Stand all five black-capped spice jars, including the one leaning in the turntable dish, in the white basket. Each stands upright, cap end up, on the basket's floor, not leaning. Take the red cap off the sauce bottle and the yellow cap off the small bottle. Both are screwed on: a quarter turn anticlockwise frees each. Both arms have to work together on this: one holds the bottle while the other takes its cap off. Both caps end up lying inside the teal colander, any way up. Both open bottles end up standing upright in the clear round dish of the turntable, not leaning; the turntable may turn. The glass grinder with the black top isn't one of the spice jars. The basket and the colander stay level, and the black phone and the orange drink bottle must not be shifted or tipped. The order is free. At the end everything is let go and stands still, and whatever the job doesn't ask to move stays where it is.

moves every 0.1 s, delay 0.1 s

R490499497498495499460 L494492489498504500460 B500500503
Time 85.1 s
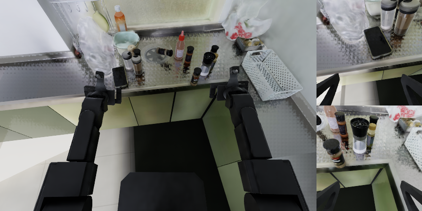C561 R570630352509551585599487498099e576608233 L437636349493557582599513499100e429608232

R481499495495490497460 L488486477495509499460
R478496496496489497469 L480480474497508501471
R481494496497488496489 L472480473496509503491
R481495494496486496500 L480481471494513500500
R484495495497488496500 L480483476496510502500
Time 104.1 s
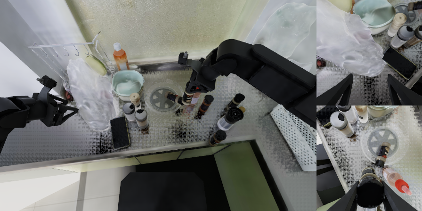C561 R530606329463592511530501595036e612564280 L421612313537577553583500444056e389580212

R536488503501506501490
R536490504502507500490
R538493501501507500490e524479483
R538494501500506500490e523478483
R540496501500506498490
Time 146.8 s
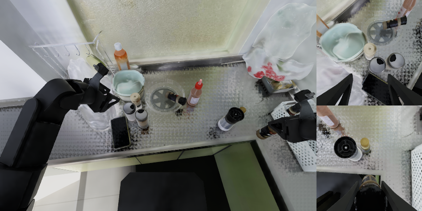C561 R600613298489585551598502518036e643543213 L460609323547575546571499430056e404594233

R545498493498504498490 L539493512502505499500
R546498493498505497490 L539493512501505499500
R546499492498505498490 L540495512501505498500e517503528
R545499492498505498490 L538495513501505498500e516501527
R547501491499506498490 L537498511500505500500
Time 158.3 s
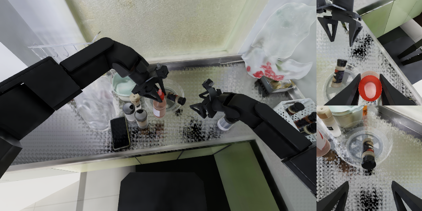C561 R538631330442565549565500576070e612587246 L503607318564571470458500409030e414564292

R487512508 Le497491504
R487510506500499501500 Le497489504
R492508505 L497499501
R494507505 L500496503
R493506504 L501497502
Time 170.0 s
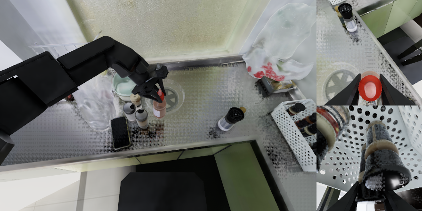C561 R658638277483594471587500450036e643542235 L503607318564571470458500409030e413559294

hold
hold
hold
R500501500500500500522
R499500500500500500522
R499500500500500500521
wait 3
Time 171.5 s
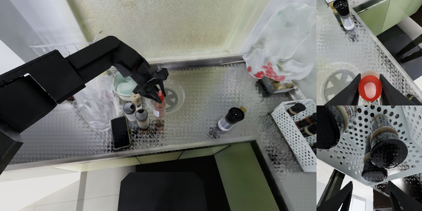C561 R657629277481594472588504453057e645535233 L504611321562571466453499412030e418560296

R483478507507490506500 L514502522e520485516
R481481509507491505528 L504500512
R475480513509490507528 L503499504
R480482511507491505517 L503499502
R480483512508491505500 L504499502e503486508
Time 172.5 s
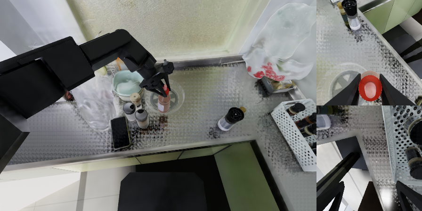C561 R637616287467594489594532485085e646523231 L508612327562571467453500412030e425554303

R475491516509492506500 Le501485506
R468492519511490508500 L497500500
R471494517509492507500 L498501500
R471495517508491507500 L498501500
R469495519510489508500 L498502500
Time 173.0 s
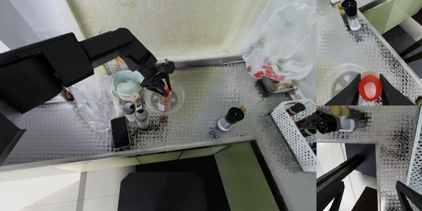C561 R624613293457590496590544506085e646526231 L508612327562571466453499412030e425551304

R473495518509493508500 L498501500e500490504
R474498516508492507500 Le501489505
R471496519511490507500 L499498500
R475496519509493507500 L502496500
R475499516508493507500 L503497499
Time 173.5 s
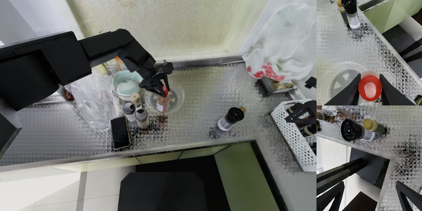C561 R610612300446584500581552528085e645536232 L507613327562571467454498411030e425548305

R473498519510491508500 L502498500
R478500517508494507500
R478502517508494506500 Le502491504
R476502518510491507500 Le502491504
R479501517508494507500 L498501499
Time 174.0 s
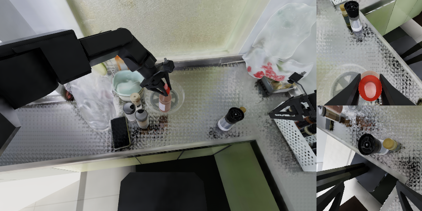C561 R598613307436577503568555548085e641547236 L509612328563570467454500411030e425547305

R476504516506494507500
R476503517509491507500
R480502517507494506500 L500502499
R476507514506494506500 L500501499
R475506515509491507500
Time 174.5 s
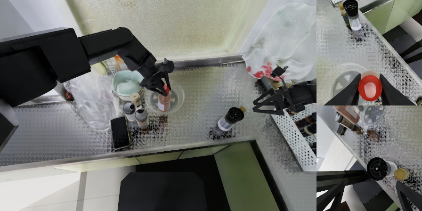C561 R585614314427568503553555565085e635559243 L508612328563571467454500411030e425546306

R479503516507494507500
R476506515506494507500 Le501493502
R475507514508491507500e482515524 Le501493503
R479505515506494506500e484512522 L499498501
R476507514505493506500 L500497502
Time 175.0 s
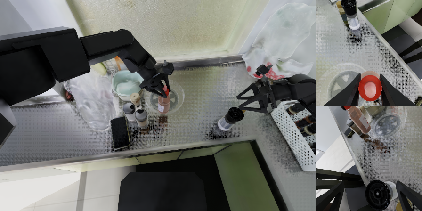C561 R574615319419559500536549579085e629567251 L508613327562571466453498412030e426545306

R475507514508491507500 L501497502
R478505515506495506500 L501498501
R475505514505495506500
R474506514508491507500
R480502517506495507500
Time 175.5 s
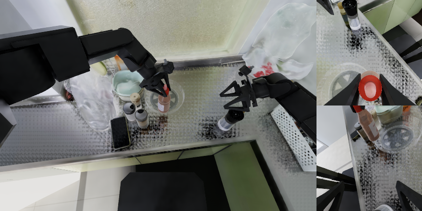C561 R561619323415551493518543589085e618574261 L508612327562571467454499411030e426545306

R474503517506495508500
R474505513509492507500
R482501516506496507500
R480497514508491507500e494467539
R476500513510489506500e483475539
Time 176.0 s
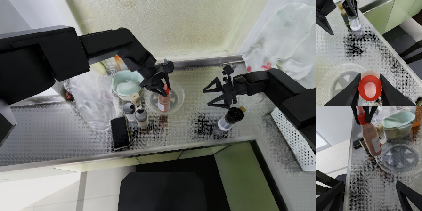C561 R546621329409540488501532595085e609573275 L508612327563571467454499411030e426545306

R475496509508491507500
R464498504508488506500 Le502494502
R462502505510487508500 Le502494502
R472502503506490505500 L498500500
R473505503506491503500
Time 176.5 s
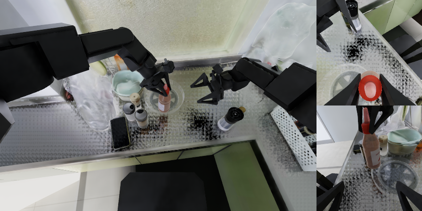C561 R534622333408531477481514597085e599564291 L508612328563571467454500411030e426543307

R475505504507492506500
R478508503506493503500
R477505501504496502500
R484504499501498501500e488499506
R489505498e492499504
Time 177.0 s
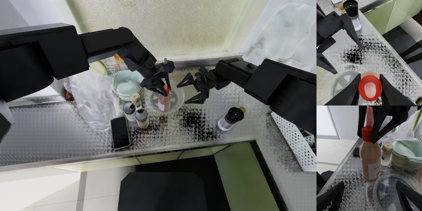C561 R522624334409526469469502595085e588563298 L508612328563571467454500411030e426543307

R490505498501499500500
R489500500
R490501499
R490500499
R490500499500500501500
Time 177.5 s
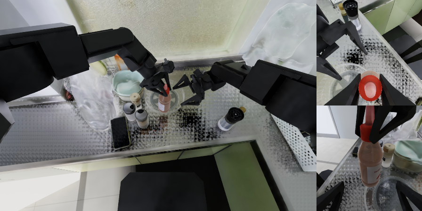C561 R518626333409527468467501595085e585563299 L508612327563570467454499411030e426543307

R491500499501499502500
R492500499
R495501499
R498501499
hold
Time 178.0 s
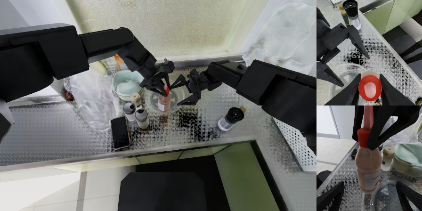C561 R514626333409526467466499594085e583564299 L508612327563570467454499411030e426543307

hold
hold
hold
hold
hold
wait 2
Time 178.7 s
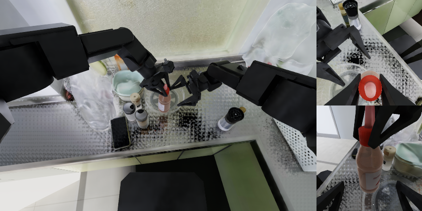C561 R514626332409526467466500594085e583564299 L508612327563570467454499411030e426543307

R488504495
R474508489
R467505485
R468501487499499503500
R477496494
R485496497
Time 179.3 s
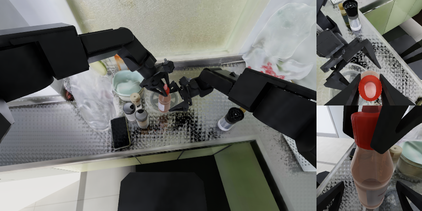C561 R506631329409528469468501595085e580569297 L508612327563570467454499411030e426543307

R491496497501499502460
R493496498501499502460
R495495498500499502460
R495495499500499501460
R495496499500499501460
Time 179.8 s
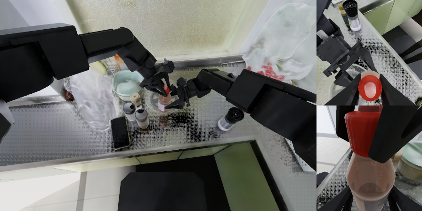C561 R503631328409528469468500595051e579570296 L508612327563570467454499411030e426543307

R495495499500499502460
R496496499
R496496500501506501490 L501499501500493500490
R496496501501514501490 L501499502500485500490
R499494497500516503490 L502500497500482499490
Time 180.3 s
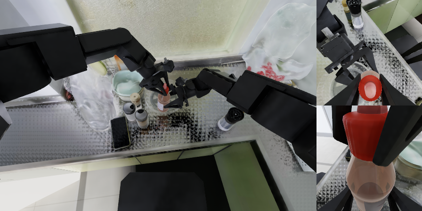C561 R502631330407529476475500597051e581572294 L507612329564572472461499408030e424543306

R502497494500516502490 L504501494499482498490
R500496496500516502490 L504499494499482498490
R501495497501516503490 L505497495499482497490
R501495496501515502490 L504497495500482497490
R501496495501515501490 L504498493499482498490
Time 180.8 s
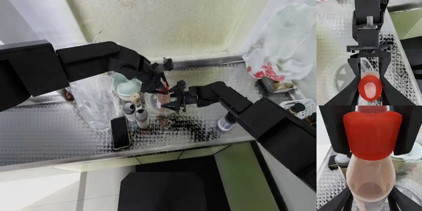C561 R502631331404528507507500600051e590586275 L508612331569572497495501400030e413548299

R501496494501515501490 L504497492499483498490
R502496495501516501490 L505497493499483497490e489523482
R502496495501516501490 L505497494499482497490e492525481
R501497494501515501490 L504498494499482497490
R498496495501515502490 L502497495499482498490
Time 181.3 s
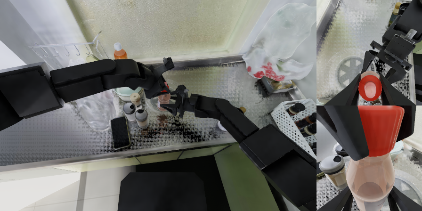C561 R503632332411528537538499593051e591596258 L508611332567571522530501405030e407557292

R497495496501516502490 L500498496499482499490
R497495496500509501490 L502492494500490499490
R498496495 L504489493
R500497499 L504485498
R500497499 L503487499
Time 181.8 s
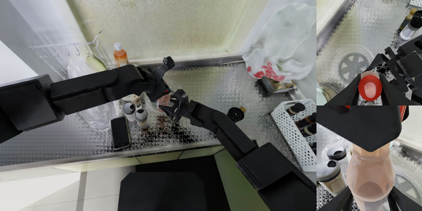C561 R503632330419528552554501584051e588601247 L508610331561572534549500413030e407562288

R500497500 L503487499
R500498500 L502487499
L503485500
L503485500
R502499501 L503488499
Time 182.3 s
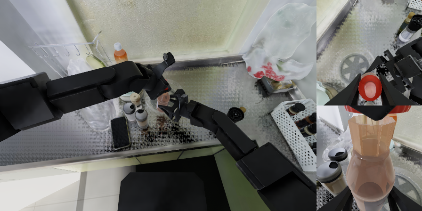C561 R502631330418527551553501585051e588601247 L508605331561571534549500413030e406561288

R502500501 L502493498
L502496498
L501496499
L501496499
L501496499
L501497499
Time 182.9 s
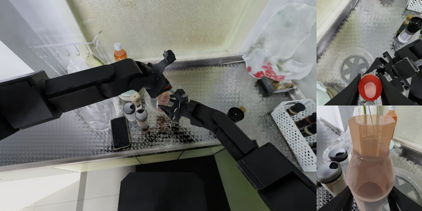C561 R502631330418527551553501585051e588601247 L508604331561571534549500413030e406560288

L501498500
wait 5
Re510493510
Re519485519
R502502497501497498490e525480525
R504502498e523478526
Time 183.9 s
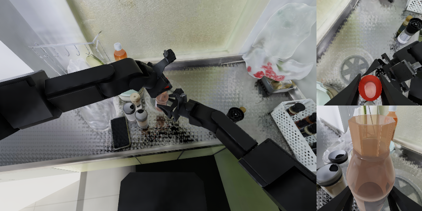C561 R501630330418526551553500585051e591598252 L508603331562571534549500413030e406560288

R499501498e520477529
R498501497e518474533
R502501499e516477527
R506503499
R506503500
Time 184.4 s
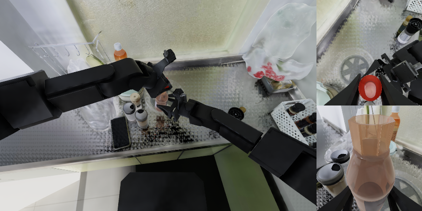C561 R500630330417526549550499586051e598591261 L508603331562571534549500413030e406560288

R502502499
hold
R502499502
R502499501
hold
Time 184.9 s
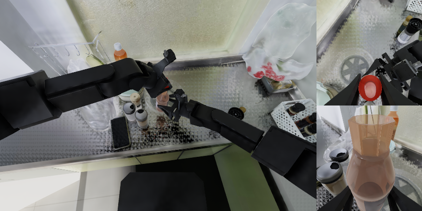C561 R502630330417526550552500586051e599589263 L508603331562571534549500413030e406560288

hold
hold
R495498515500505501490 L486496495
R490497528500510500490 L472493490
R485497533499510501490 L463492489
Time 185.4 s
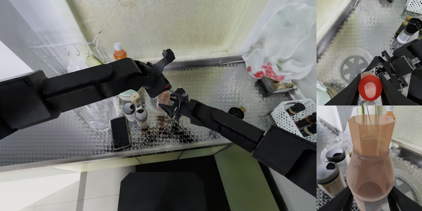C561 R503630333420527554556499583051e598589264 L506602330562571534549500413030e404559288

R480501532499510502490 L465502498497498504490
R484507534500512501490 L470511505494498507490
R487512533499512500490 L469515513494497508490
R492525521499507500490 L467519523495495510490
R496534512 L467524526495494511490
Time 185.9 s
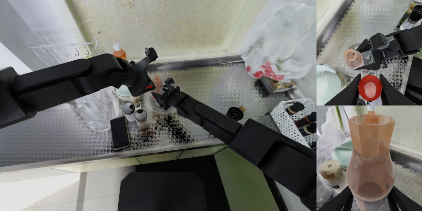C561 R495632347430525567569500573051e586593269 L492603331556577530550498413030e396554283

R502544507498502497490 L472524524494495509490e503499504
R502532503497501497490 L475526523494496509490e507502505
R498514500 L477527525493495509490
R495502500 L482524525494496509490
R494500500 L482522526495496509490
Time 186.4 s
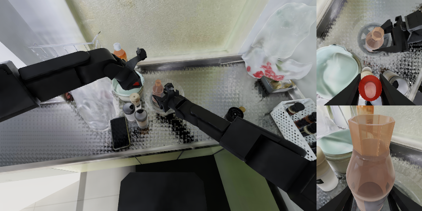C561 R497643350432527568571500571051e580593271 L479614340542587525556498417030e396552285

R494501499 L480525525494496509490
R494501499 L480528523493496509490
R495501499 L479528523494496509490
R498501499 L480528523494496509490
L480528522494495510490
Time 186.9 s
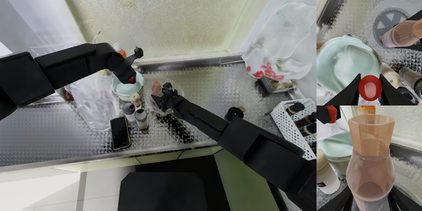C561 R495642350431526568570500571051e579594272 L469624353527595518560499420030e405551292

L482530520495496508490
L484532518495497507490
L482533515496497507490
L487522511498497505490e519508506
L492518505499498504490
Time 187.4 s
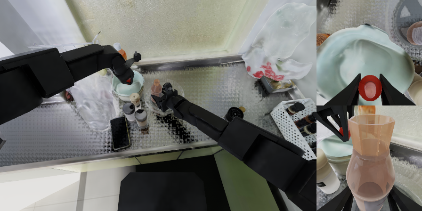C561 R495642350431526568571500571051e579594272 L462637361516598512564499423030e416553299

L498521499
L502525495
L502525492
L500524491
L499522491
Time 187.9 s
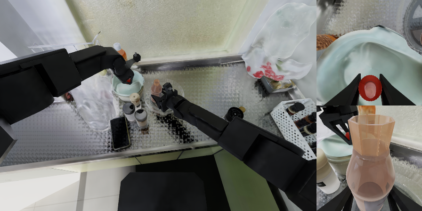C561 R495642350431526568570500571051e579594272 L461641365515598513565500424030e421555300

L499521490
L500521490
L500521490
L500520490
L500516490
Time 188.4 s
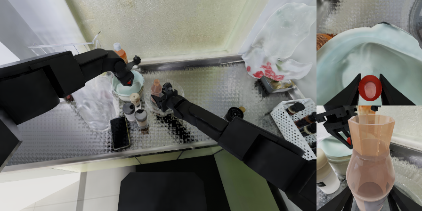C561 R495642350431526568570500571051e579594272 L461645365515598513566500425030e423556301

L500514490
L501512490
L502512490
L502512490
L503512490
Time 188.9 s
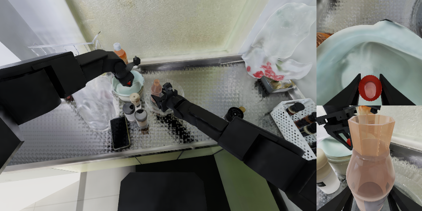C561 R495642350431526568570500571051e579594272 L461646365514598513566500425030e424557301

L502510492
L500504496
hold
hold
hold
R500500500500500500526 L499500500500500500522
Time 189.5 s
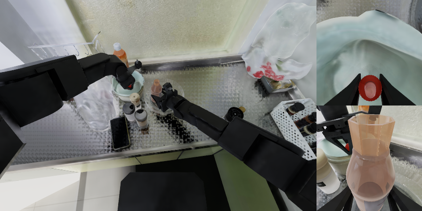C561 R495642350431526568570500571051e579594272 L461649362514598511565500424030e425558301

R500500500500500500526 L499500500500500500522
R500500501500500500523 L499500500500500500520
R500500501500500500505
hold
hold
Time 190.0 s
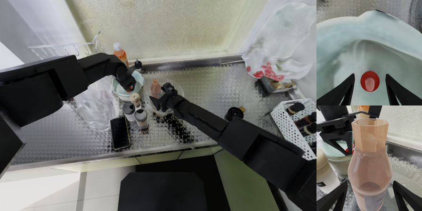C561 R495642350431526568570500571074e579594271 L462649362514598511565500424050e424558300

hold
R514487486 L499477500
R528473471 L499455500
R535464464501493498481 L510447499503508493500
R537468470501488494481 L515448503505513489500
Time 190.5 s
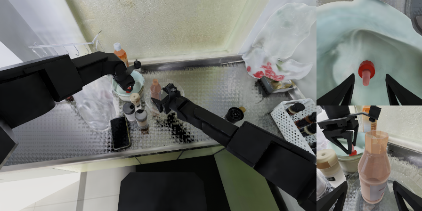C561 R500638343430528566568500573070e587593267 L460644359512599508564499423050e420556299

R532465481502485492490 L520455499504515488495
R527462485502482492500 L520461495504516488495
R529466488502482492500 L518464493504515488500e484491494
R534471490501483491500 L516464494504514488500e486491495
R535476491501484490500 L518467494505514489500
